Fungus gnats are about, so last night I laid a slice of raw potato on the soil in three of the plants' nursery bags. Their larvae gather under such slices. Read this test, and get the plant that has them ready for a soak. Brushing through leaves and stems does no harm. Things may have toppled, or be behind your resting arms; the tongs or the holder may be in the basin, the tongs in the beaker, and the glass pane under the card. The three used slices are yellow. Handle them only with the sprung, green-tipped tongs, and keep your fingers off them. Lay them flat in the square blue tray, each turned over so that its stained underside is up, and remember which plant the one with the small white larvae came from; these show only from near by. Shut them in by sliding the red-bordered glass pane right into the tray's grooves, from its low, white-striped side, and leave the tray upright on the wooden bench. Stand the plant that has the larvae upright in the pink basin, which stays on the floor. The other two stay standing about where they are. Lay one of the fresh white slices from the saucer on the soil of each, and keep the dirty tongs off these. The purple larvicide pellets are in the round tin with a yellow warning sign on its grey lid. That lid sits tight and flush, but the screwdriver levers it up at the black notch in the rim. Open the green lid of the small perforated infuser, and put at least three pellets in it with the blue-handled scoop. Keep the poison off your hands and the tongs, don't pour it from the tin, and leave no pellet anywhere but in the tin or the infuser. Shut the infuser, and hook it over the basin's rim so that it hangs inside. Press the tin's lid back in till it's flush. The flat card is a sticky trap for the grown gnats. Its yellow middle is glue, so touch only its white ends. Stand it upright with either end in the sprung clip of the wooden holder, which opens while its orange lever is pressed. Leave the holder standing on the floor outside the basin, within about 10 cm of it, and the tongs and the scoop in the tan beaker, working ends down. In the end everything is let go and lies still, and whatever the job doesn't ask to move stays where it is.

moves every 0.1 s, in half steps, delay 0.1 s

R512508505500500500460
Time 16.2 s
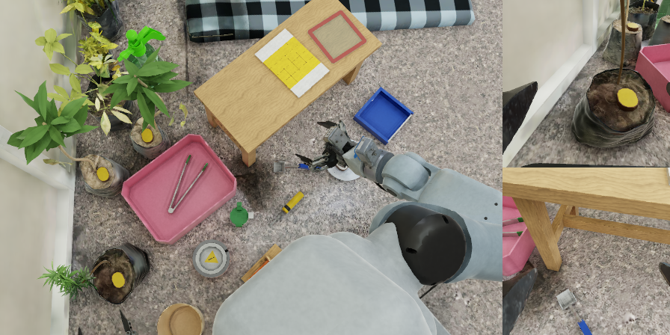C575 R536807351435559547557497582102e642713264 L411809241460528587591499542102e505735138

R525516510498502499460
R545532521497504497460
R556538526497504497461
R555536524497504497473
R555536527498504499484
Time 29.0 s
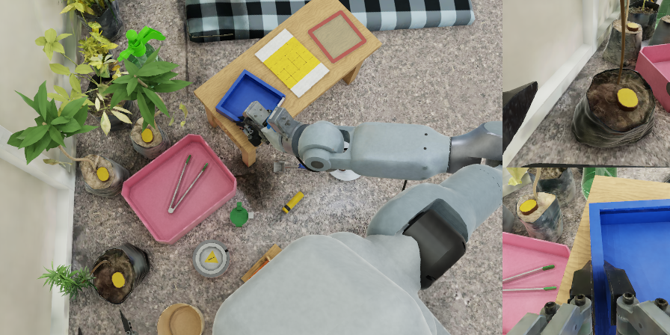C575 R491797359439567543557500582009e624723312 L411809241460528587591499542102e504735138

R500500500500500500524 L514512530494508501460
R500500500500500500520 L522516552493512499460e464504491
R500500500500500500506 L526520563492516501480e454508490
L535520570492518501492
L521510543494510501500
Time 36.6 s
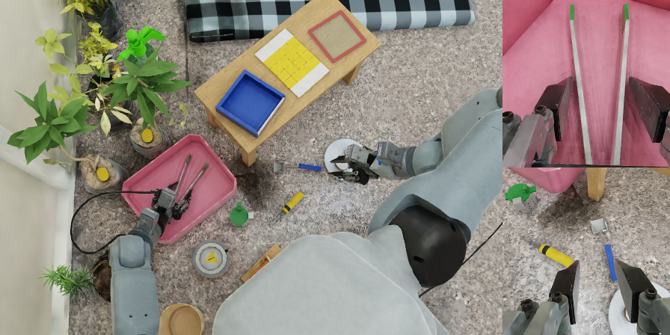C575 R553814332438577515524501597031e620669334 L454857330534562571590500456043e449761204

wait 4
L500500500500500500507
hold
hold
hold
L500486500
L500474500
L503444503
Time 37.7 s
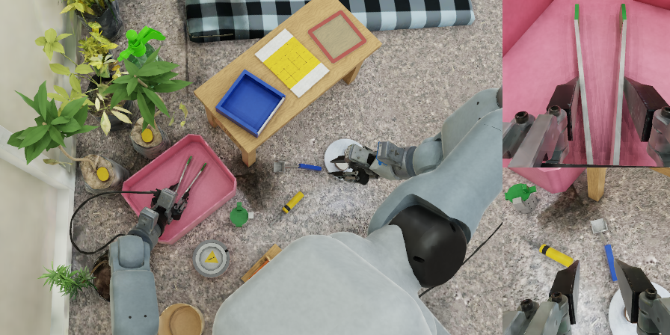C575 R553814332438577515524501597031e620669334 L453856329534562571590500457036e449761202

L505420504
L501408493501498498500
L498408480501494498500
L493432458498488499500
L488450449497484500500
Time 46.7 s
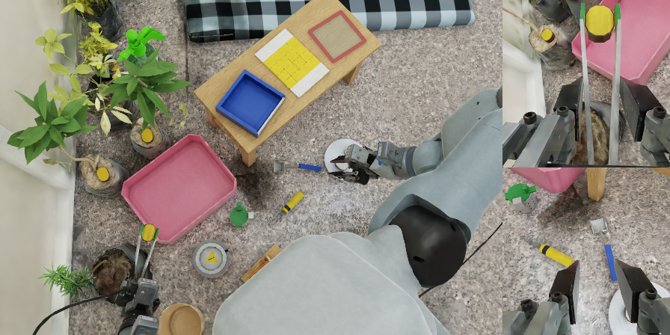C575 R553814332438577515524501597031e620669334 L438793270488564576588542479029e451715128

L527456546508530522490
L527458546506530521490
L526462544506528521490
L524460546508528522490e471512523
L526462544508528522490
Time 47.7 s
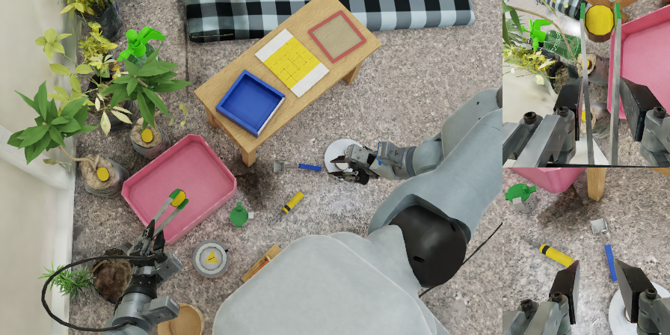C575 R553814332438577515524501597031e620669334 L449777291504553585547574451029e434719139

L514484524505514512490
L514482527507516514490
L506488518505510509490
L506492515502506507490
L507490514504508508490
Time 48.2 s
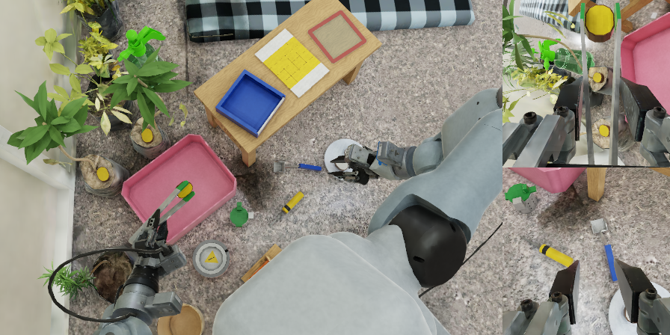C575 R553814332438577515524501597031e620669334 L452774296508551586533580450029e432722143

L509488515505508507490
L506490515505508507490
L506492515505508507490
L505492512504506508490
L505494509503504505490
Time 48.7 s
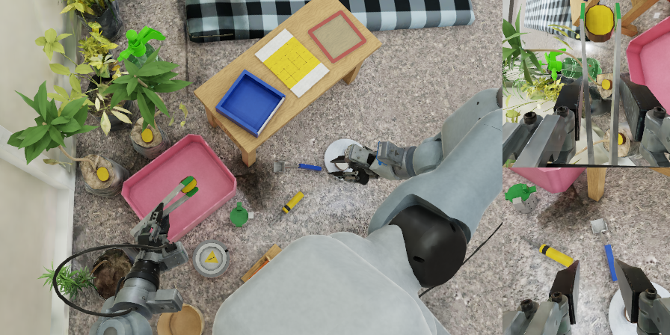C575 R553814332438577515524501597031e620669334 L454772299511548587524583450029e431724145

L503494505
L502496504
L500496503
L500496503
L499496502
L499496502
L500496503
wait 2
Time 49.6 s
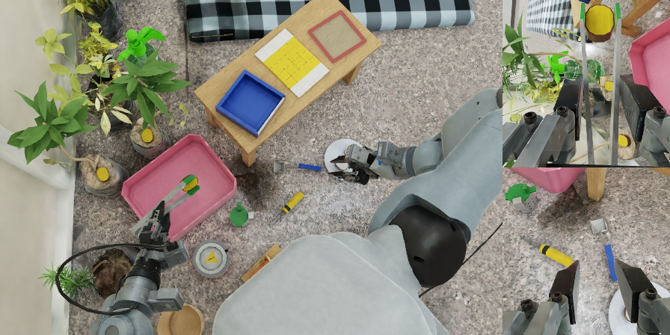C575 R553814332438577515524501597031e620669334 L454771300512548587523584451029e431725146

hold
L510492516504510511490
L519484531509520520490
L522484539512522523490
L521488541511522525490
L523490542511522525490
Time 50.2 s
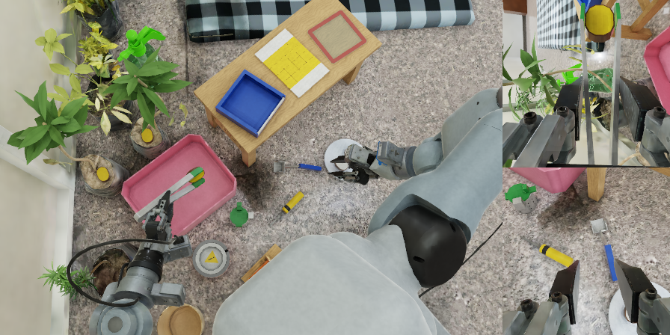C575 R553814332438577515524501597032e620669334 L458768306517543589505589455029e430729150

L520488542514522524490
L521490541514520524490
L519492539514520524490
L523492542515520523490
L520494542515518523490
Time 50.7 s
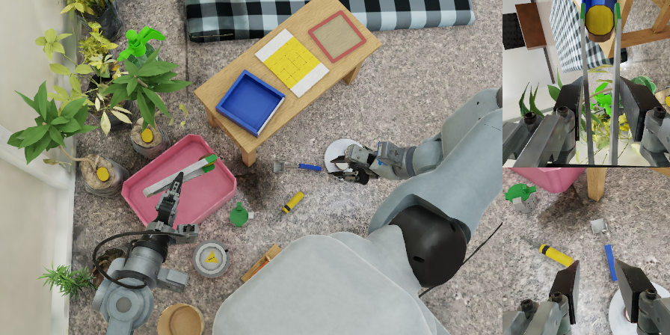C575 R553814332438577515524501597032e620669334 L464765317525536590474592470029e428736161

L521496541517518524490
L521498541515518526490
L521502541515518526490
L521498541517518524490
L521502541517518524490
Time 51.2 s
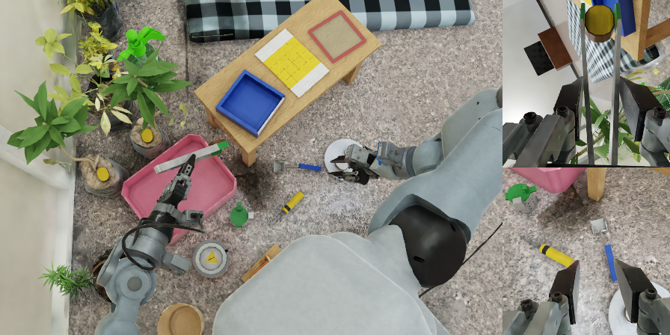C575 R553814332438577515524501597032e620669334 L470763327532530590452587488029e427741170

L520504542519516524490
L521506541519516524490
L521510541517516524490
L520508542518514525490
L520508542519514524490e503516544
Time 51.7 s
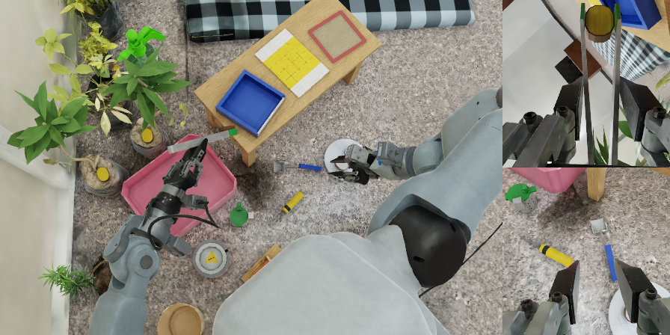C575 R553814332438577515524501597032e620669334 L475763337540523589433574511029e426744181

L521512541521514522490
L518512541521512522490
L518516541521512525490
L520514542521512525490
L518516541522512523490
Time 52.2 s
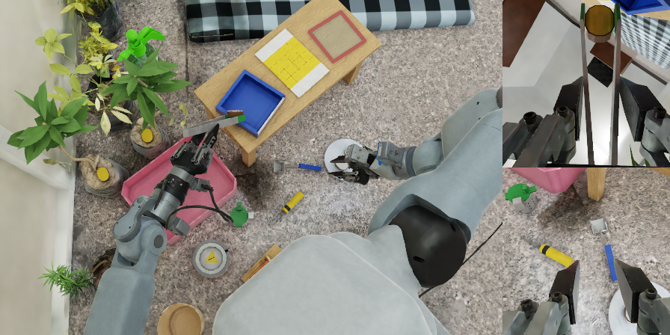C575 R553814332438577515524501597032e620669334 L481765347547515587422553533029e426747193

L518516541522512523490
L518522541522510523490
L520520542522510523490
L519524539522508523490
L514520537520506519490
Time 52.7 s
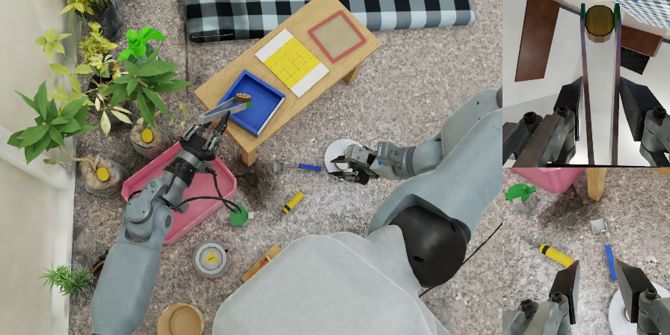C575 R553814332438577515524501597032e620669334 L488768358553506584417524551029e428749206

L511518525513506513490
L506516521511504512490
L505514519511502512490
L507514516509502508490
L507512514508504506490
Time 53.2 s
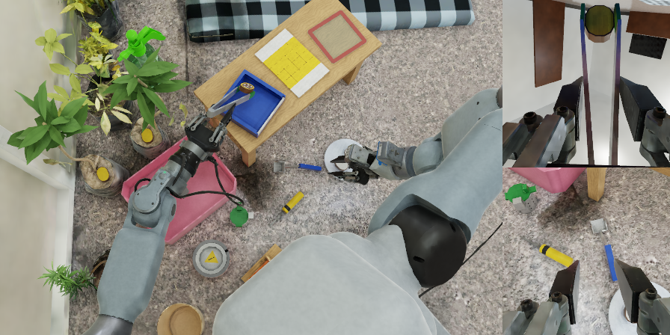C575 R553814332438577515524501597032e620669334 L490771363556502583417510555029e430749213

L505510512506502508490
L501506508503500505490
L502506510505500504490
L504506511506502505490
L505508509506502505490
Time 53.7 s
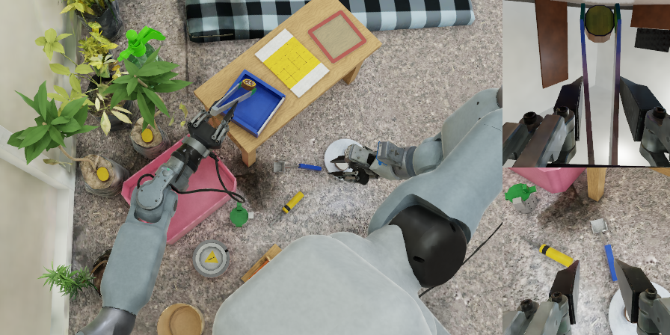C575 R553814332438577515524501597032e620669334 L492773365558501582418503558029e431750217

L501506506
L499504502
hold
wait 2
L500504500
L500508500
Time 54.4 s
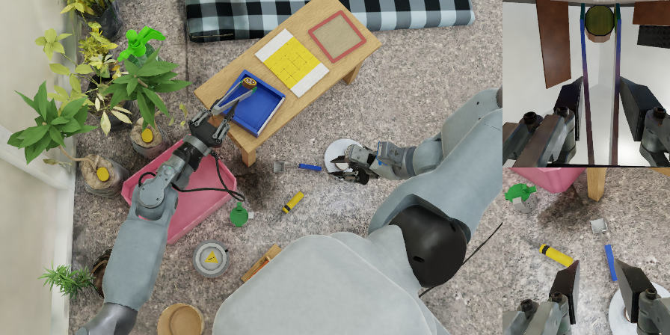C575 R553814332438577515524501597032e620669334 L492774366558500582418501558029e432750218

L500518500
L502524501
L500524500
L501520498
L501518498
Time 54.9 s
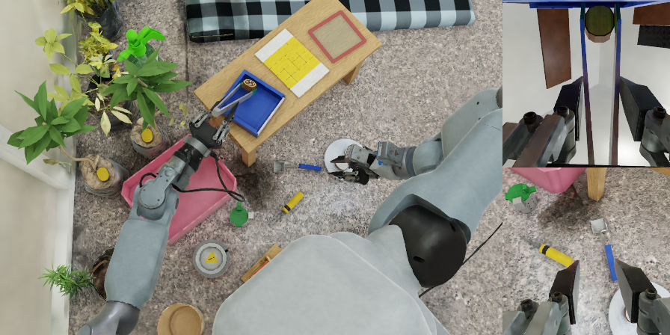C575 R553814332438577515524501597032e620669334 L492777366558500582418500558029e433750219

L503518500
L501518498
L500516500
L501514498e496496507
L501510498e495496506
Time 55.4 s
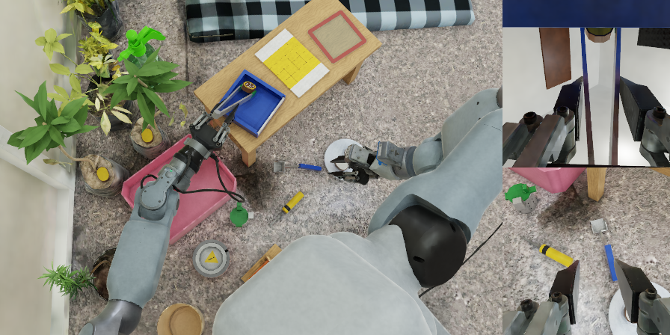C575 R553814332438577515524501597032e620669334 L492781366558500582418500558029e434751220

L500504500
L494502501
L496500502
L496500502
hold
L497502500500500500509
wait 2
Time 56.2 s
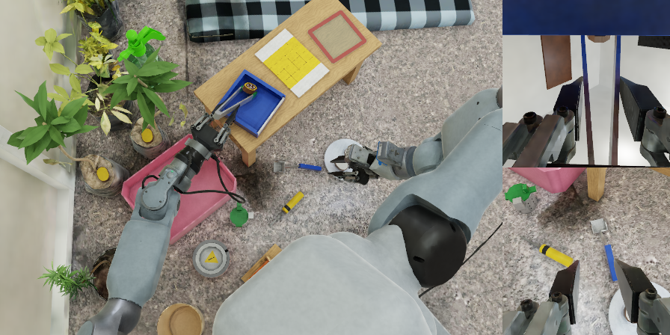C575 R553814332438577515524501597032e620669334 L492782366558500582418500558030e433750221

hold
hold
hold
hold
L500492500
L500486500
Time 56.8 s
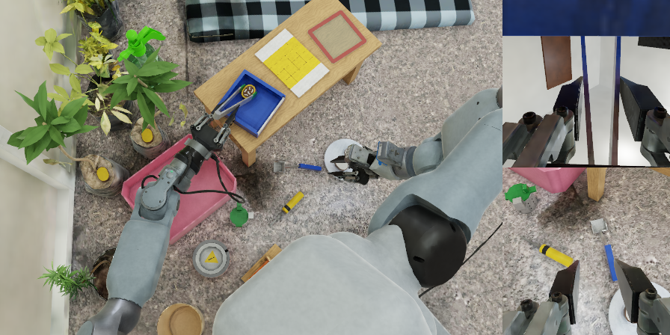C575 R553814332438577515524501597032e620669334 L492782366558500581419500558030e433750220

L500472500
L502464501
L500464503
L500472503
L499484502
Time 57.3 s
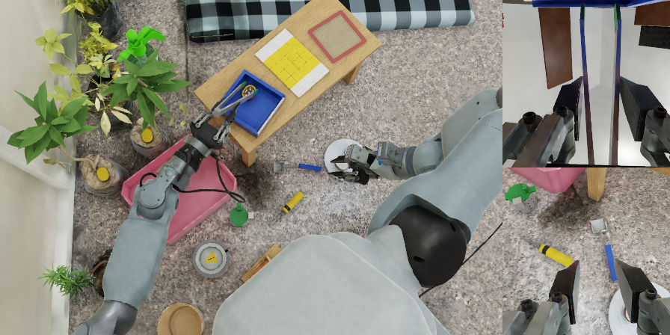C575 R553814332438577515524501597032e620669334 L492776366558500581419500558030e431749220

L497492500
L496496502
L497496503
L497498503
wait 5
L489490494498500499490
L477480487497498497490
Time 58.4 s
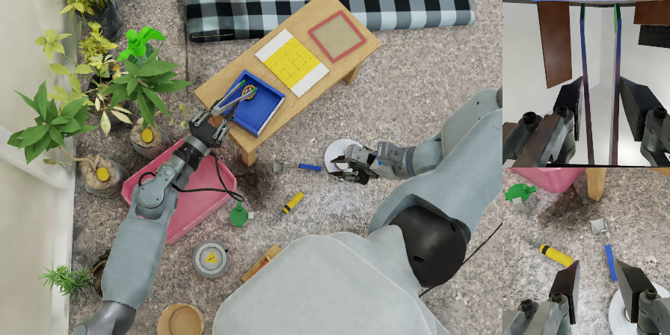C575 R553814332438577515524501597032e620669334 L491775366558500581419501558029e430748218

L461466475492498494492
L453460469490498490500
L457462470492500491500
L456466469487498487500
L451468465483496483506
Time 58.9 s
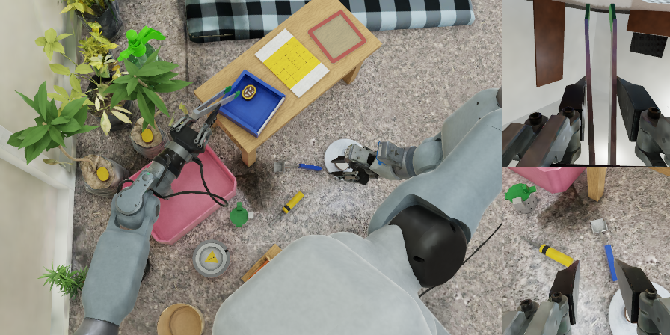C575 R553814332438577515524501597032e620669334 L481768360556503583418512555024e424745210

L463476472489498488500
L468482473486498486500
L461484468478496479500
L450486467477494478500
L454488470476492475500
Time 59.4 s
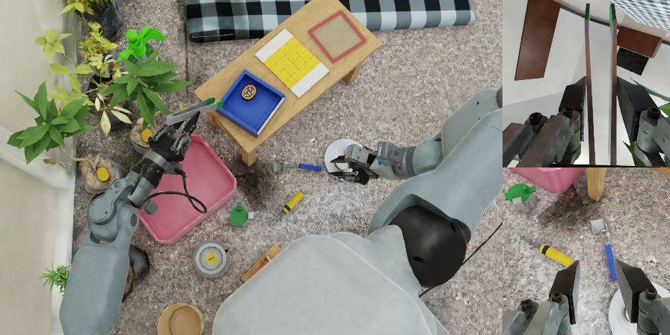C575 R553814332438577515524501597032e620669334 L467763352553509584419536547024e419741200

L460494473476492475500
L460496473475490477500
L462498474477490478500
L466500475478490477500
L467504478478490477500
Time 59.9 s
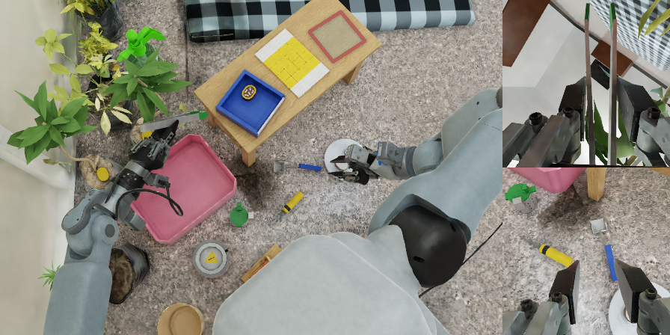C575 R553814332438577515524501597032e620669334 L458763347549517586426560530024e416738192

L467506478478490477500
L467508478479488475500
L468510479479488475500
L471514479478488477500
L470512480478486477500
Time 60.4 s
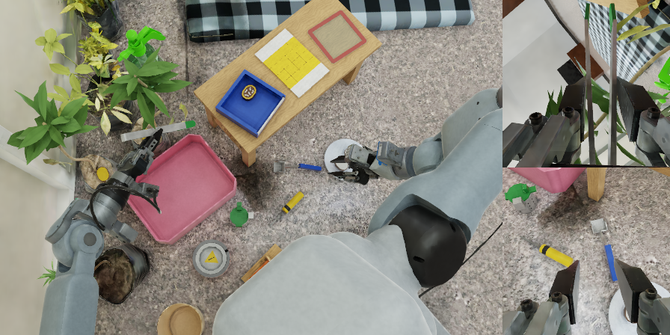C575 R553814332438577515524501597032e620669334 L449766342544524587440580509024e416736186

L471514479479486475500
L472514480481486476500
L472518480481486476500
L474516481479486475500
L472520480479484475500
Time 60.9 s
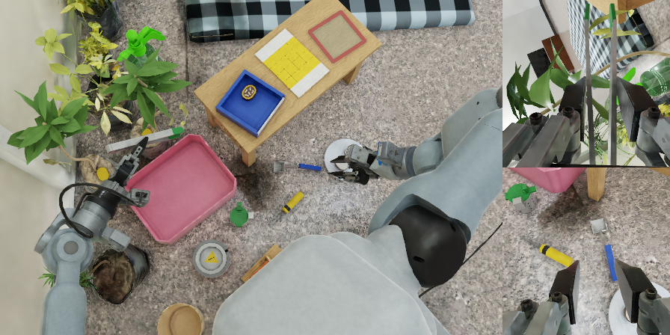C575 R553814332438577515524501597032e620669334 L441770337539531587460591485024e417736182

L473518483481484476500e493486484
L474522481481482476500e491486485
L474522484482482478500
L478524482482484478500
L476524482482482475500
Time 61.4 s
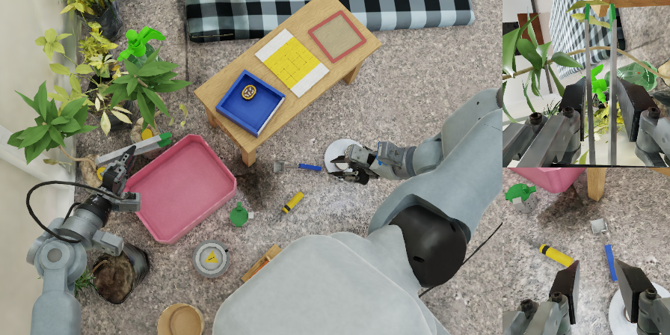C575 R553814332438577515524501597032e620669334 L434775333533538586485592465024e416734178

L471524484482480475500
L473526483482480478500
L473528483482480478500
L474528484483480476500
L474528484483478476500
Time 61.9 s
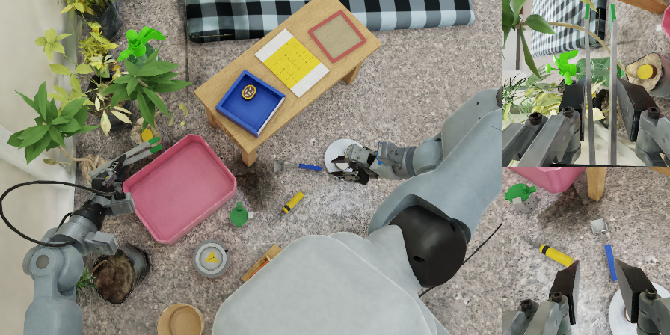C575 R553814332438577515524501597032e620669334 L427781329527546585515585449024e417734176

L473530483483476476500
L474530484483476476500
L474530484485478474500
L474530484486476476500
L474532484485476477500
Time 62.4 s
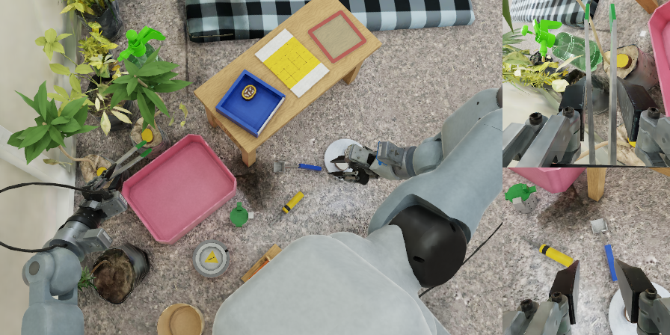C575 R553814332438577515524501597032e620669334 L420789325520552583545570445024e419735174

L479532485486476476500
L477530487488474477500
L477534484488474477500
L479534485486474476500
L476534485488474477500
